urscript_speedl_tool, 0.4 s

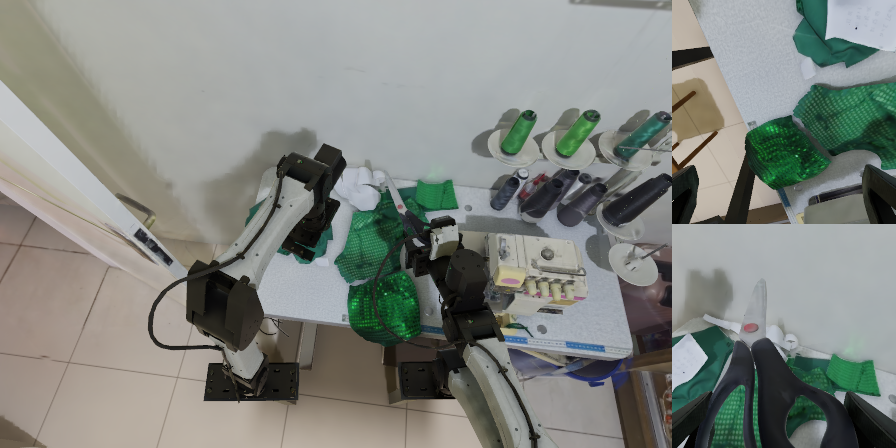R 190 752 368, -24 30 92, 97 -2 25, 74. L -51 761 360, -1 100 1, 41 0 91, 98. Camera 1048, 0 89 46, 100 0 0

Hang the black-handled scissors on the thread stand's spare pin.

speedl(in_tool([0.014, 0.218, -0.088, -1.09, -0.17, 0.55]), a=5) # right
rq_move(104) # right
speedl(in_tool([0.000, 0.000, 0.001, 0.00, 0.00, 0.00]), a=5) # left
rq_move(0) # left
